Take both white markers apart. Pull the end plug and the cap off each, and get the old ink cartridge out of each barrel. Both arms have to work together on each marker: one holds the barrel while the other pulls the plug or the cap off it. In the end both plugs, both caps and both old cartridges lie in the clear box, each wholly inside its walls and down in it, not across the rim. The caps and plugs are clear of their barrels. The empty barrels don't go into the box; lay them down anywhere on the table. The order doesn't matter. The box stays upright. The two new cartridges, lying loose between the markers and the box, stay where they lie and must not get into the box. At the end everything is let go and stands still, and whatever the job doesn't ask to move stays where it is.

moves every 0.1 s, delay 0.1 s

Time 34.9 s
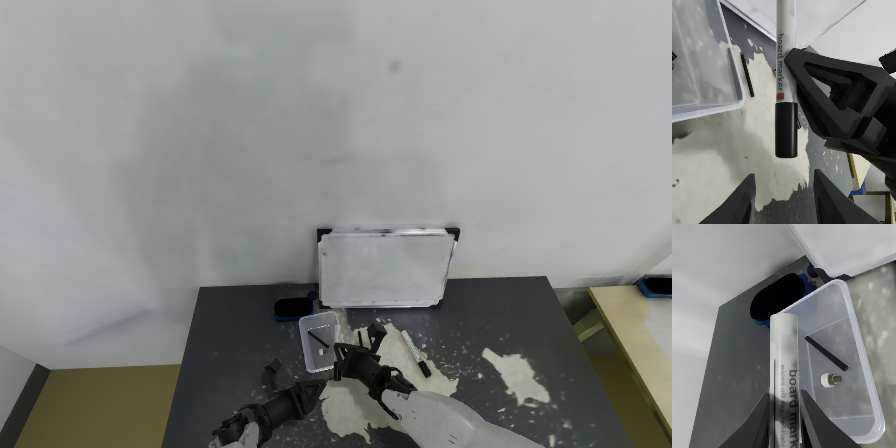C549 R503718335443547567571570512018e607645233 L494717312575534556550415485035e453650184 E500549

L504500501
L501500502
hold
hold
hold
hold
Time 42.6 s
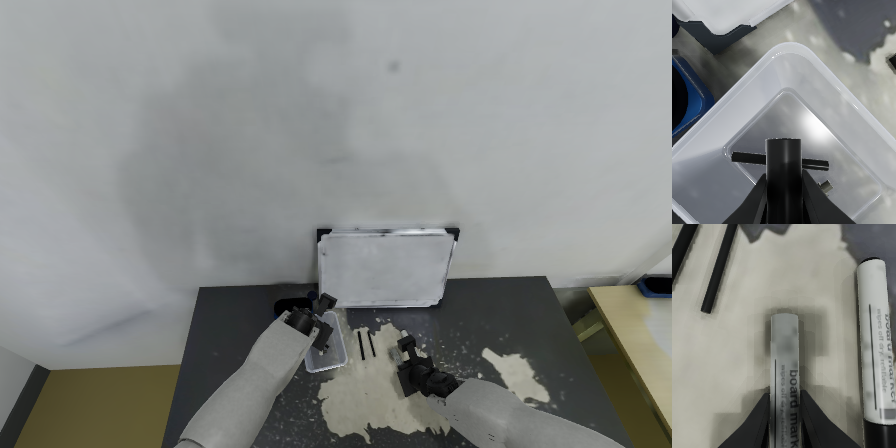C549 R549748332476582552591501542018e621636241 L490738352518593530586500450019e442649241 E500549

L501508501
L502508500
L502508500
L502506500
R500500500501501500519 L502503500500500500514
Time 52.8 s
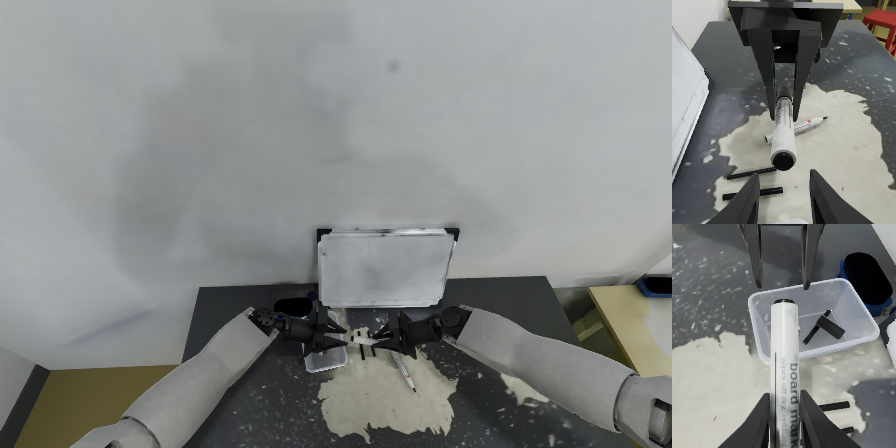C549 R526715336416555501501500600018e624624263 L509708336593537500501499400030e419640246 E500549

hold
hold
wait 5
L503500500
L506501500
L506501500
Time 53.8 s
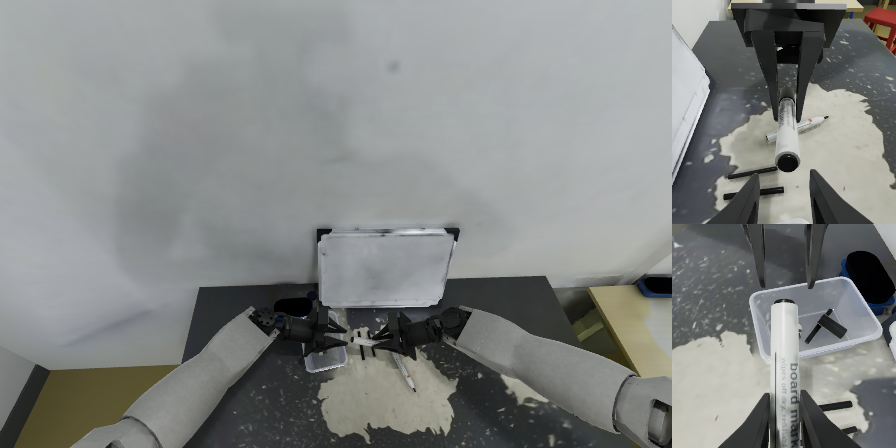C549 R526715336416555501501500600018e624624263 L509709337593538501501500400030e420641247 E500549

L508502499
L508502500
L507502500
L504501500
L502500500
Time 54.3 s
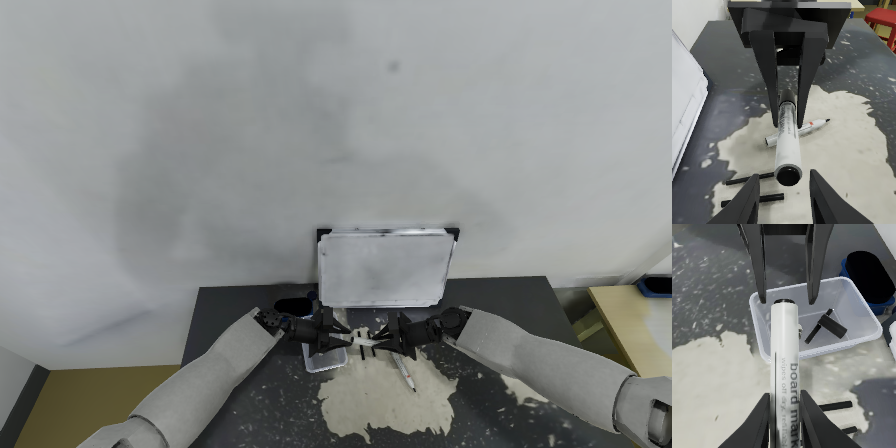C549 R526715336416555501501500600018e624624263 L512710337593537501501500400030e421641247 E500549

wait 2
L501500498
L502500496
L502501497
L501501497
L500501498
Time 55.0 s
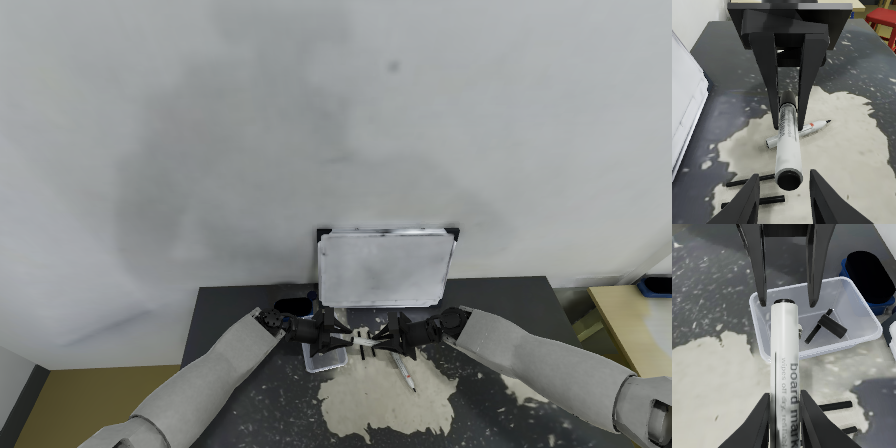C549 R526715336416555501501500600018e624624263 L512710337593537501501500400030e421641247 E500549

L500501498
L500501498
L500501498
L500501498
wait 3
L501499500500501499470
L501499500500501499470
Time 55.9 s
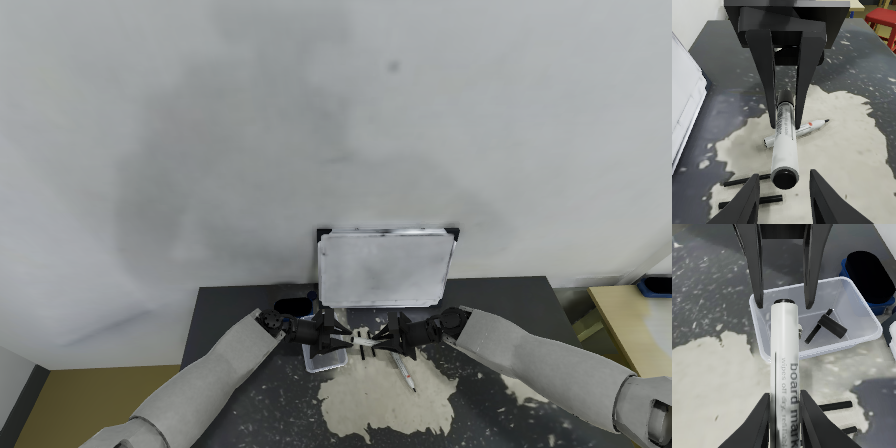C549 R526715336416555501501500600018e624624263 L512710336593537501501500400018e421641247 E500549

L500499501500500500483
L500499501500500500488
L500499500500500500488
L500500500500500500488
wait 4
R501500499 L497499500
R503501500 L495498500
R506502500 L491497501
R509504500 L487495500
R513506500 L482494500
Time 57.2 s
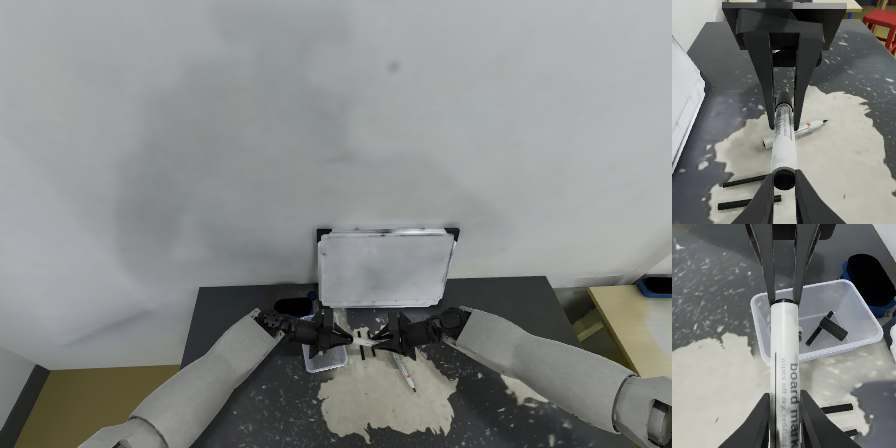C549 R525715336415553500500500600018e624624262 L512709336593537500500500400013e420641247 E500549

R516507500 L478493501
R520510501499502498490 L474499502499498504490
R523512502498503497490 L472506504499496508490
R514506500496505499490 L479517502498493513490
R505501499493507500490 L488524499497492516490
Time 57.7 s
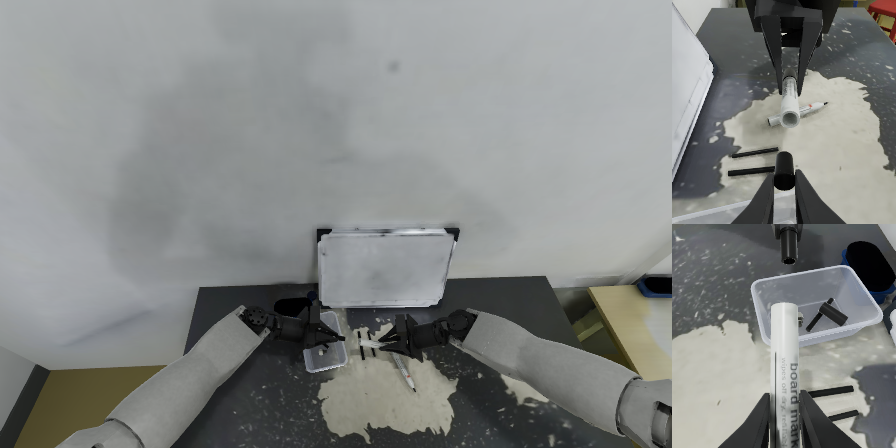C549 R531718336416554501502501600018e625624261 L502709337590544503504499400013e415639245 E500549

R502500498491510501490 L494526495497492517490
R501500496490511501490 L493527495497492517490
R502502495489511501490 L492526498497492517490
R504502496489511500490 L489526500497492517490
R505501498490512500490 L491525500497492517490
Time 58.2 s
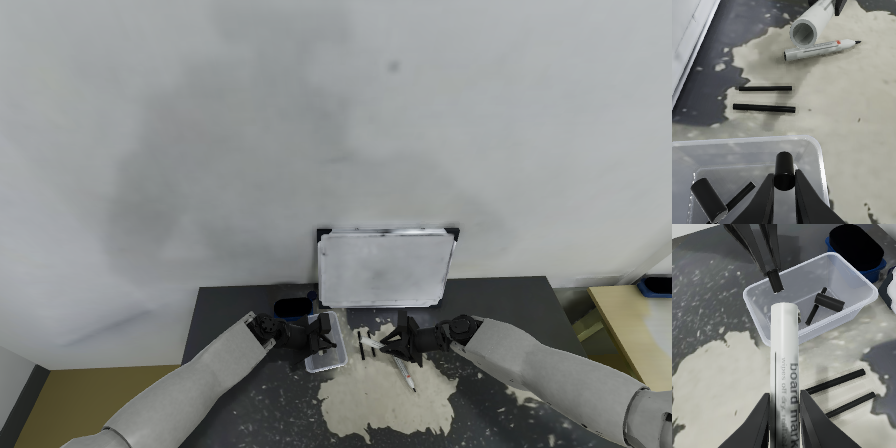C549 R531718335416554507519518596018e626625258 L497723337571569513520498402013e413639243 E500549

R503500497490511501490 L493524500497492517490
R503501495489511501490 L498527500498494512490
R503502495489511501490 L501529501499496508490
R503501496489511501490 L500528501500498504490
R503501497489511501490 L500523500
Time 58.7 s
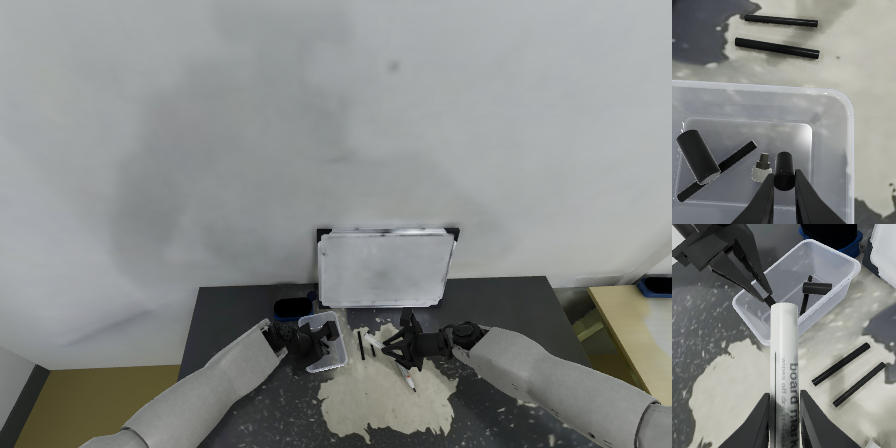C549 R533719334417555514539537584018e628627253 L494738337551584516531500405013e418641244 E500549

R503500496489511501490e502506485 L500511501500499500514
R503501495489511500490e502506484 L500503502500499500514
R502502493489511501490 L501499501500500500513
R501502493489511501490
R501502494492508501490 L500487502501498498512
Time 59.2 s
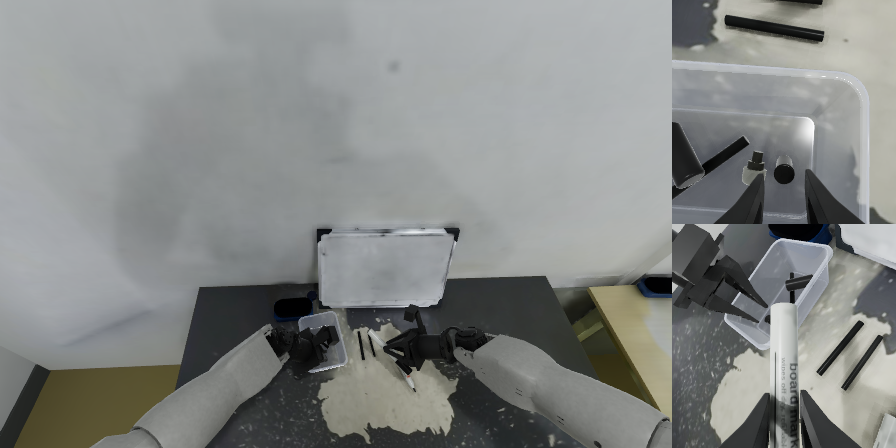C549 R534719334420556520553551568018e629629248 L494741336551584517531500405025e420642244 E500549

R501500496495505500490 L500476502502496496511
R495501499497504500490 L494468498501494493507
R487500500497504501490 L484469493499493493500
R486501499498503501490 L483476490499494494500e482498475
R474503496496503502490 L475485487497493494500e483497473
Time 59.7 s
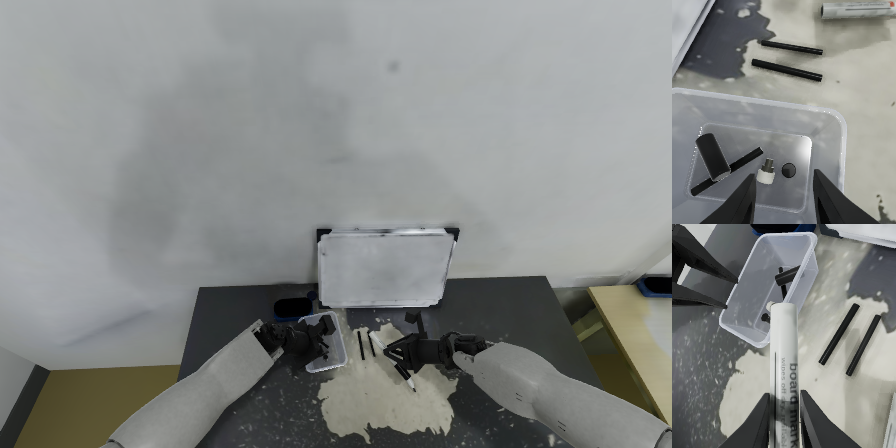C549 R534720333422558523559556559018e628630245 L493727338558578523539498408035e413640238 E500549

R466504497495505503490 L471490483494492492500
R462504498495506503490 L469493479493492492500
R460505497495506503490 L466494483494491493500
R461506496494506503490 L467492485494491492500
R465506497495506503490 L472493485494492492500
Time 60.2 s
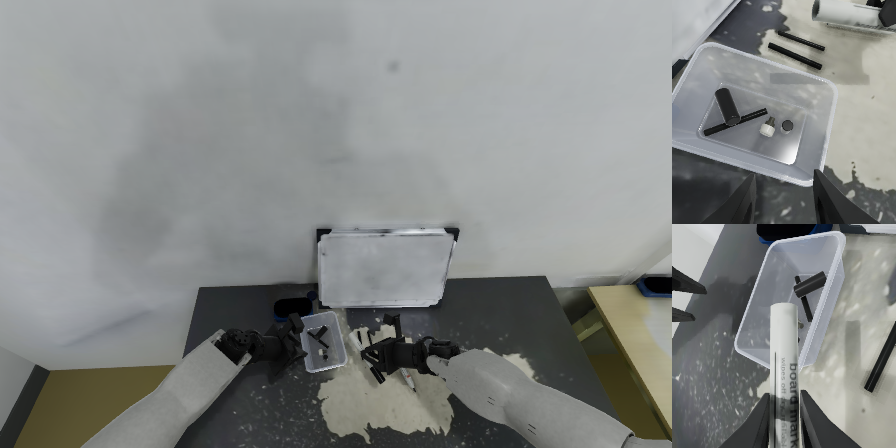C549 R518722332422557526562562548018e619636244 L479721333565572526551485415035e405638227 E500549

R465508499496504502490e470517494 L481496485494492492500
R469510501497503501490e470515496 L490497488494493492500
R472511500498503501490 L495498489495494493500
R478507499 L498498492496495494500
R484508501 L497497492496494494500
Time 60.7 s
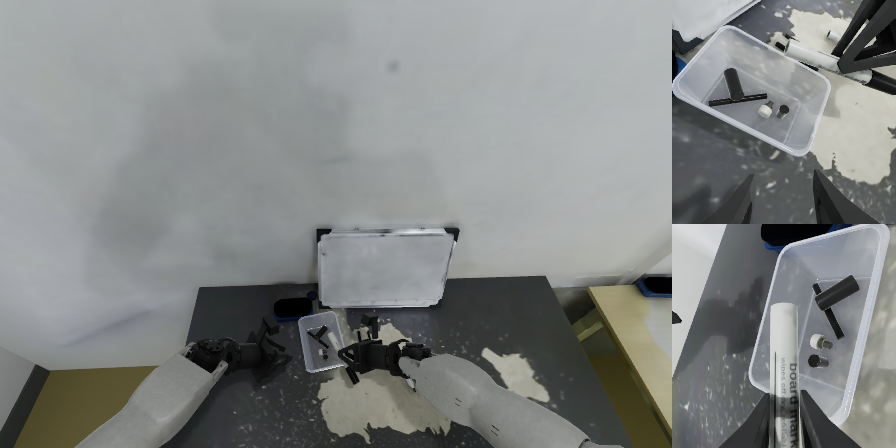C549 R502726333422556528563567540018e606643244 L471717329571565529559470425035e402637219 E500549

R488507503 L496497492495493493500
R491507504 L497498491495493493500
R493503505 L498500492496494495500
R496500505 L500500494497497497500
R498499503 L499499494497497496500
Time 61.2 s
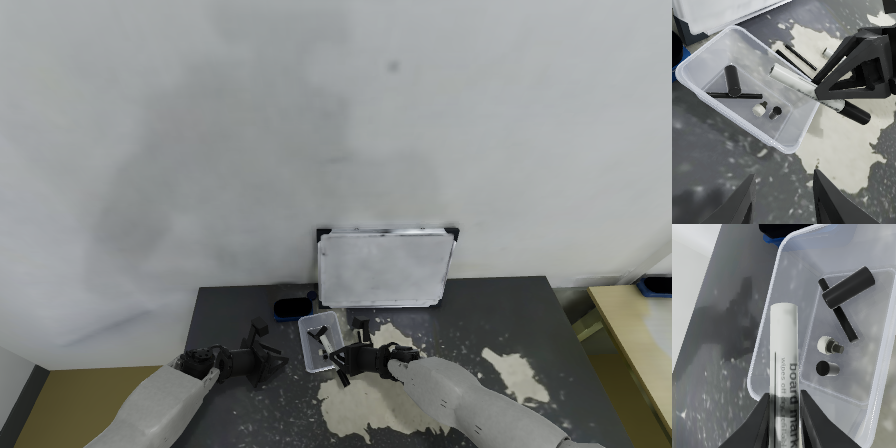C549 R499730333423557528563567539018e601644244 L469716326573560532562460433035e402637214 E500549

R498498502 L497497495496495494500
R499499502 L496496494495493493500
R500499502 L498499491495493493500
R500498502 L501500492497496496500
R499498502 L501502495
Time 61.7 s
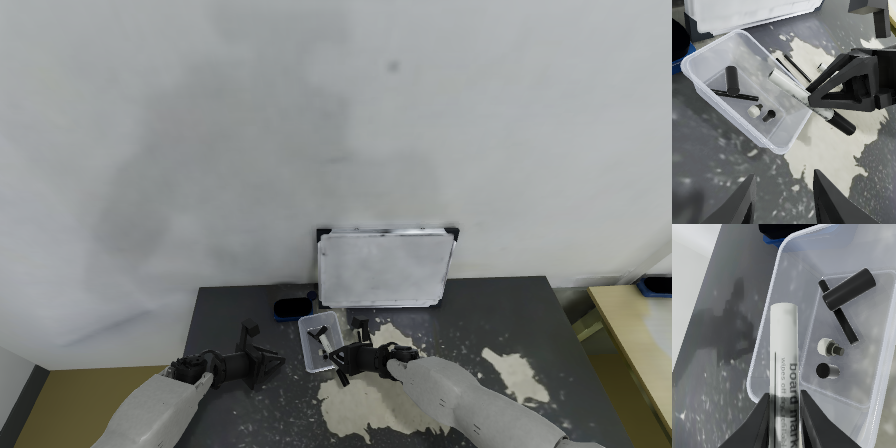C549 R499730333423557528563567539018e601644245 L468714324576554536564449442035e403638210 E500549

L501500498
hold
hold
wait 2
R500501500496500498490 L500500499
R500503501493500497490 L499499499499499499500
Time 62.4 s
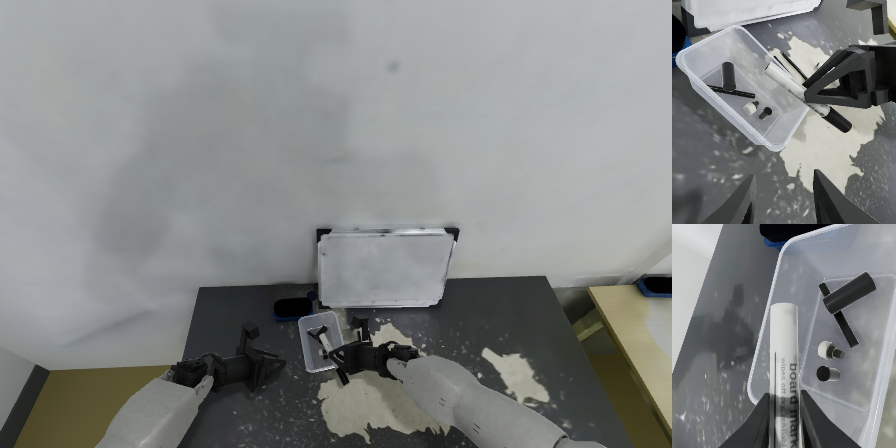C549 R499730334423557528563566539018e600644245 L468714324576554536564449442035e403638209 E500549

R498504503488500494490 L498498498498497497500
R497505504485501491490 L497498496497496495500
R496503505484500491490 L497498493496494494500
R495502506484500492490 L497498492495494494500
R497504506483500491490 L497498492495494493500
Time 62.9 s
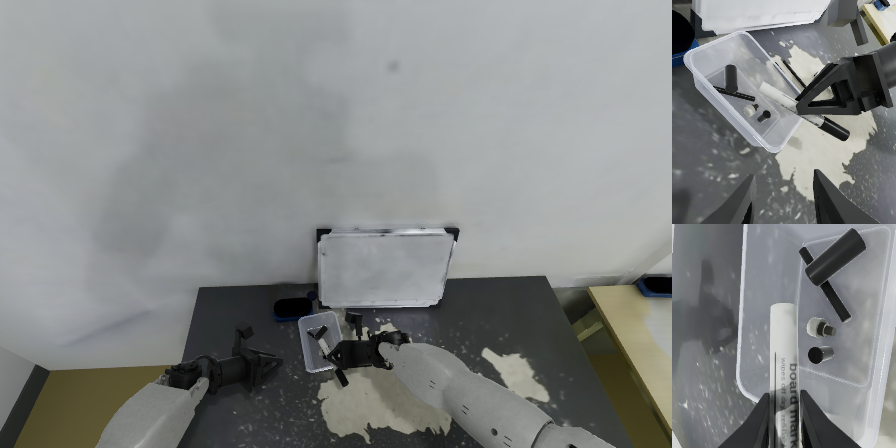C549 R498733333431572512572565524018e595644250 L466712324577551539564443449035e404638206 E500549

R496504505483500491490 L497498492496494493500
R495502504487500493490 L497497493496493493500
R494501504491500495490e488493520 L498498492495493493500
R497501501495500498490e500492517 L498498492495494493500
R502499504 L497497492495494493500
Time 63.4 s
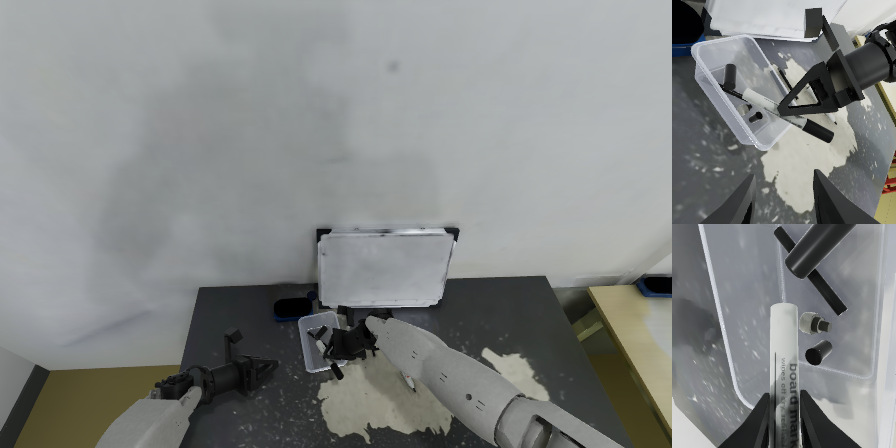C549 R495735334440580495579560510018e586643258 L464710321578545545562432461035e406639200 E500549

R508495500 L496497493495493493500
R512495492 L496497493496493494500
R513490483e532495494 L498498492496494493500
R515489475e539494492 L498498492495494493500
R520486478506500502490 L497497493495493493500
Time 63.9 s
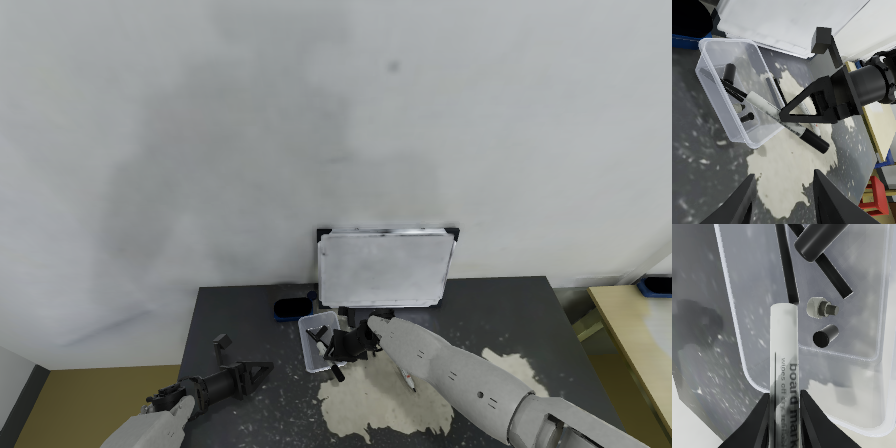C549 R497731330440580494579560510018e593641258 L462708319577539550557423473035e409639194 E500549

R520483486512501506490 L497497493496493493500
R515487487513504507490 L498498493496495494500
R513493490513507506490e531497476 L499499493496495495500
R506495496513510505490e519501476 L499498496497496496500
R501493502512512505490 L500498497498498497500
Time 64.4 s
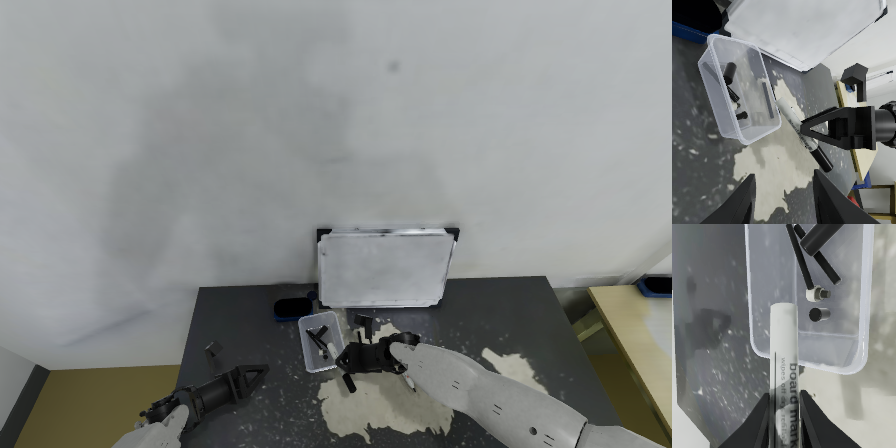C549 R504725326434573518575564518018e610640247 L460706317575535556551415484035e413640189 E500549

R498493505512514505490 L508503496
R499495505512514505490 L515505497
R499497503510513504490 L527508496
R500497503509512504490 L536510495
R498496503507509504490 L533508497
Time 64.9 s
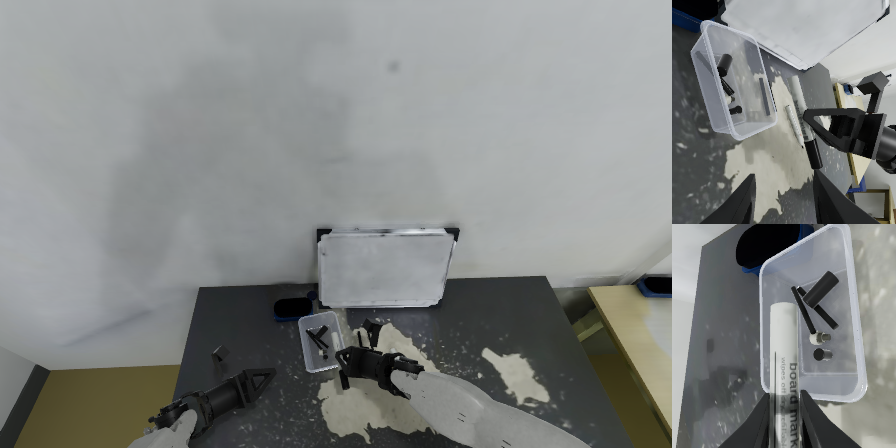C549 R504721331436561546574566514018e611642239 L466709315575535556551415486035e416641188 E500549

R497496503507509504490 L531507498
R498495505508510504490 L532508499
R499497504507509503490 L530508499e523508499
R498500500505506502490 L529507498e522507498
R500501500503505502490 L526507497
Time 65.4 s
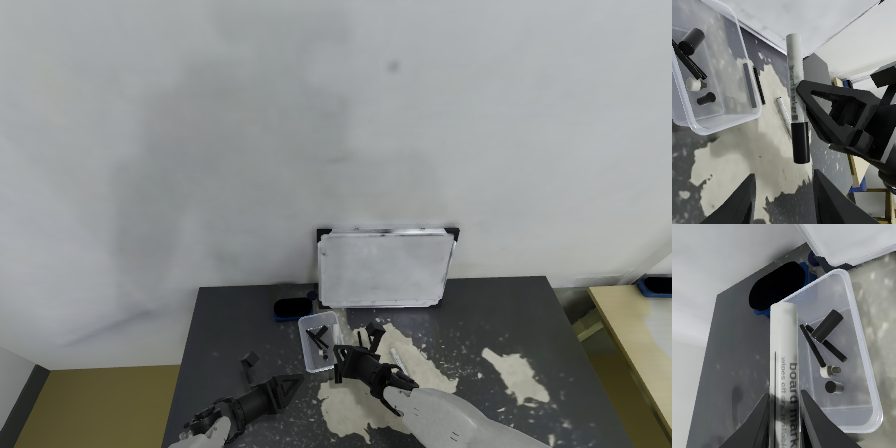C549 R502718334441549564571569513018e607645233 L483713313575534556550415485035e426645187 E500549

R501500501502504501490 L522506498
R501501501502503501490 L515505500
R501501500 L512504500
R501501500 L508502500
R502501499 L507502500
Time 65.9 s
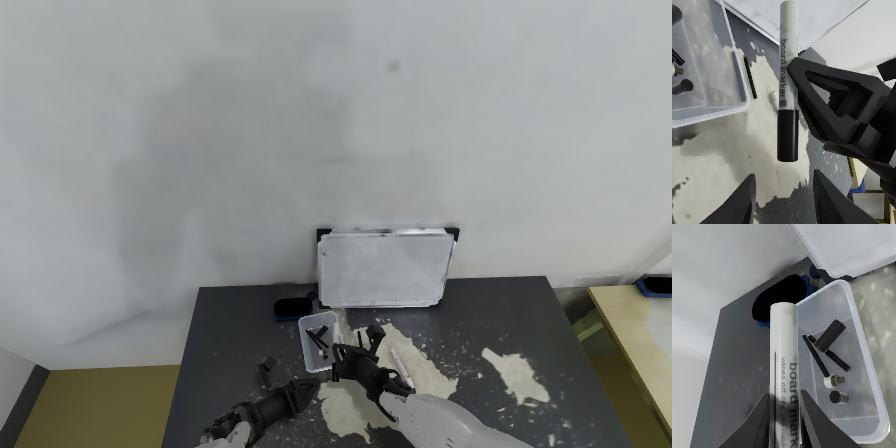C549 R502718335443546568571570512018e606646231 L490716312575534556550414485035e431647187 E500549

R502501500e498502495 L507502500
R502502499e498502495 L507503500
R501502497 L508503500
R500501498 L509503499
R501502498 L506502500
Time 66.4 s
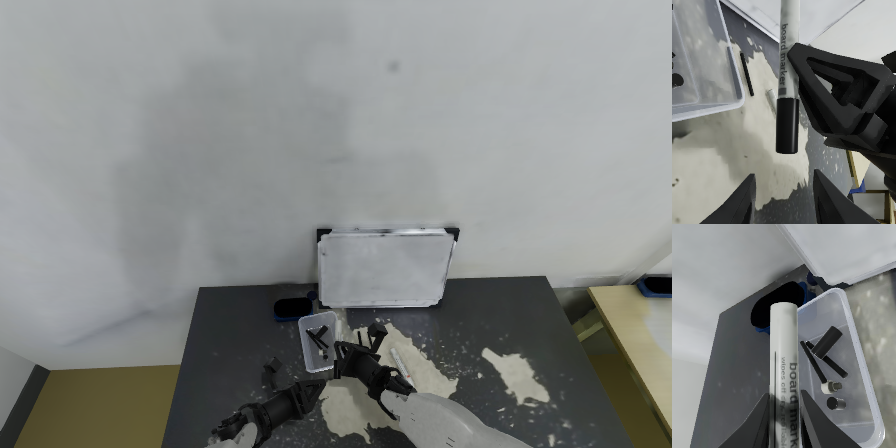C549 R503717336444545569571570512018e605646230 L494717312575534556550414485035e433647187 E500549

L503500500
hold
hold
hold
hold
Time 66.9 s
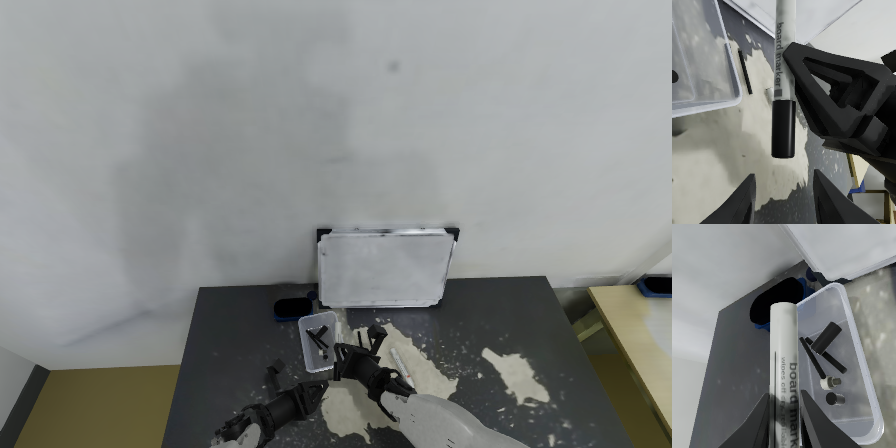C549 R503718335444546569571570511018e605646230 L495717311576534556550414486035e434648187 E500549

L504502504
L508504507
L516506513
L521506517
L520506517
L517504515
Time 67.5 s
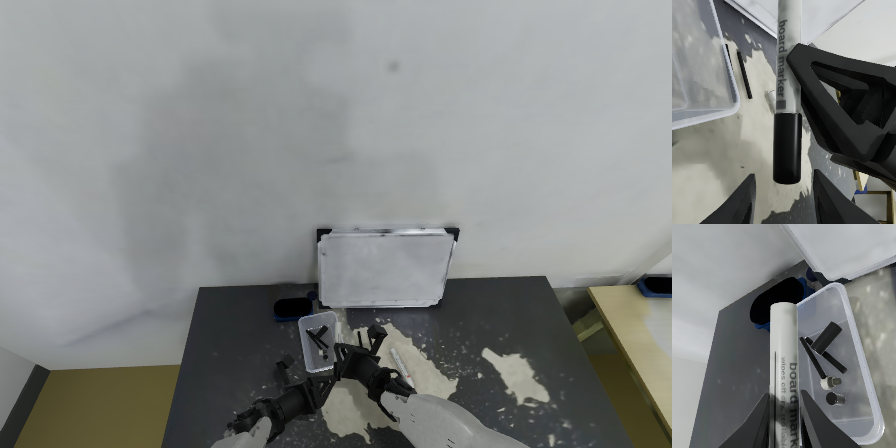C549 R503718335444546569571570511018e605646230 L502720317576535556550414485035e438650192 E500549

L511504510
L507503506
L503502502
hold
L501501500500500500481
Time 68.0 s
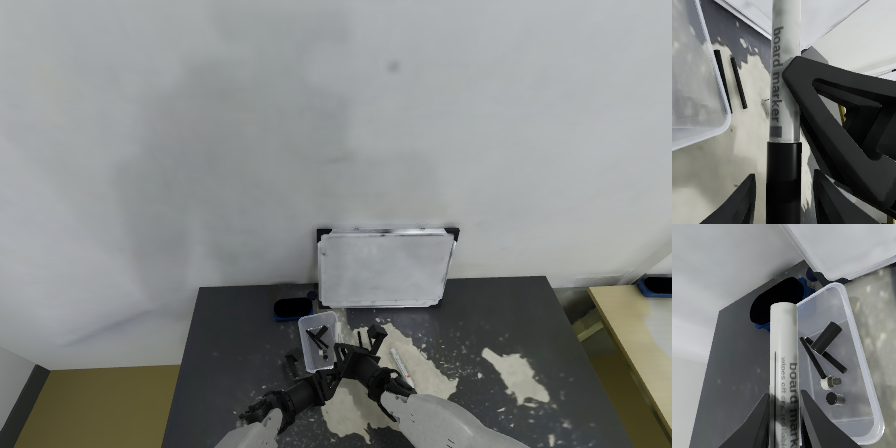C549 R503718335444546569571570511018e605646230 L505722320575534556550415485035e441651196 E500549

L501500500500500500481
L501500500500500500488
hold
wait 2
R500499504 L500500497500499502507
R499498507 L501501494500499503500
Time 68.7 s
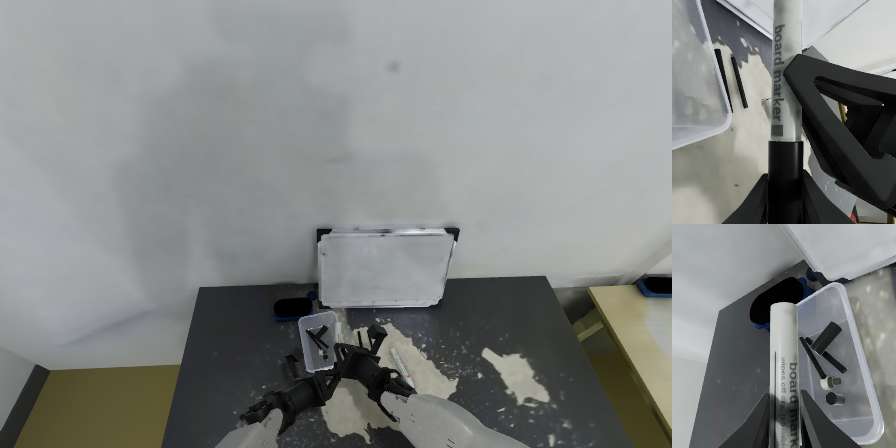C549 R503718335444546569571570511018e605646230 L505722319575535556550415485019e441651196 E500549

R499497511 L500503489500499505500
R499496514 L500503486500499505500
R500495514 L501502487
R503495516 L504502485499501501500
R505494519502503500490 L505503482498502501500
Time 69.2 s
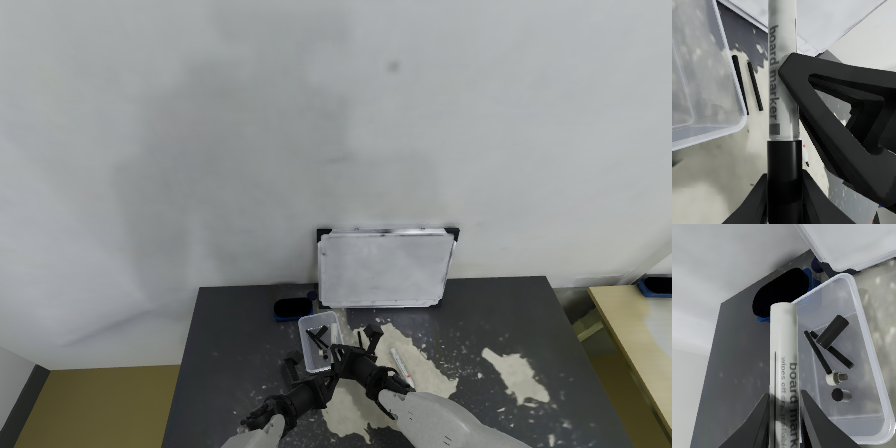C549 R501719335441547566570570513018e604647231 L503723319569540560558420487019e441651192 E500549

R506493522502503499490 L506503480498502502500
R508493521502504499490 L508503480498503500500
R510492525503504499490 L510504478498504500500
R511492527503504499490 L511505476498504500500
R512492527503504499490 L512505476497504500500
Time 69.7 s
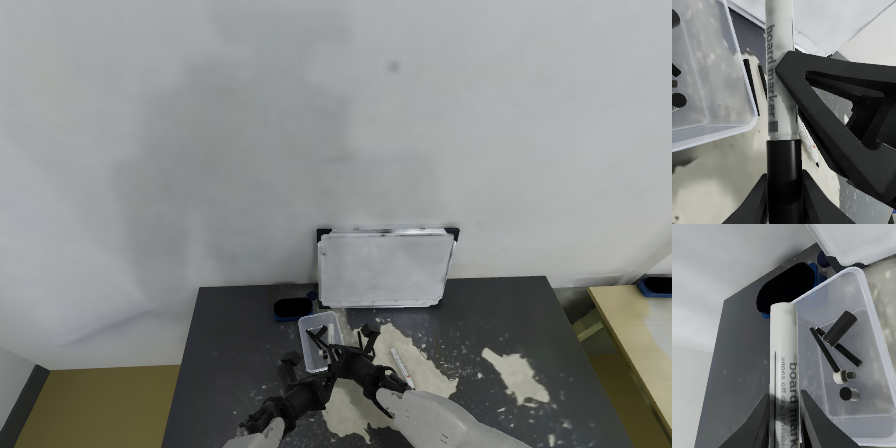C549 R499719335440547565569571513018e603647232 L501723318565544562563424487019e441650190 E500549

R513492525503505498490 L513504477497504498500
R503495510 L503501492
L496499502
R499501498 L496498503
L498499501
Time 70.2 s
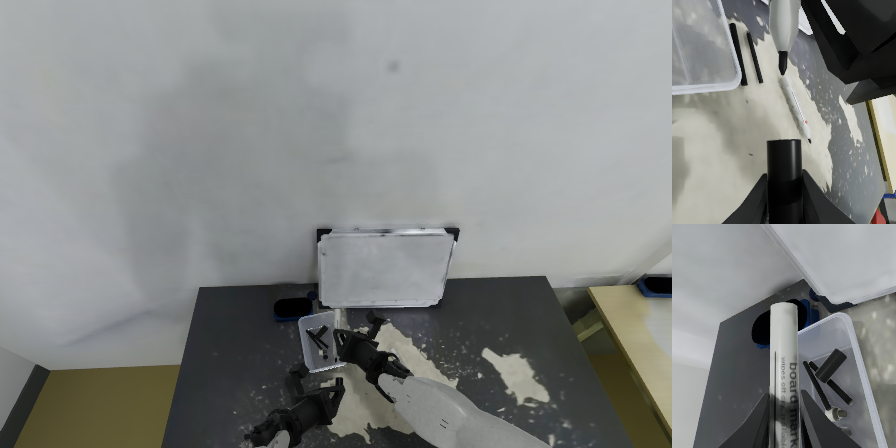C549 R502716344444545569571570512018e602647235 L506724311569544557561422487019e441649187 E500549

hold
hold
hold
hold
hold
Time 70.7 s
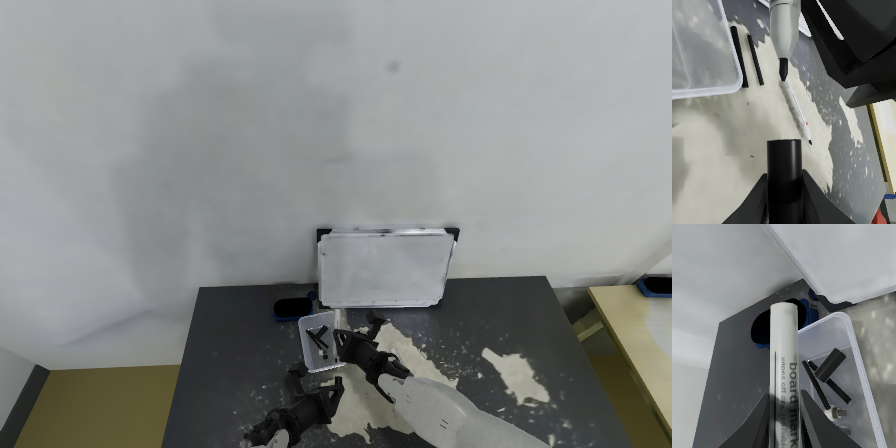C549 R502716344444546569571570511018e603646235 L505724311569544558561422487019e440649187 E500549

hold
R507503501500498497490 L489499501
R514505502500497494490 L479498501
R527509504500495489490 L474500506500502506500
R537509509501494485490 L478503510499504510500
R529504510501496489490 L488501509499504508500
R529503511501496489490 L496500516500505510500
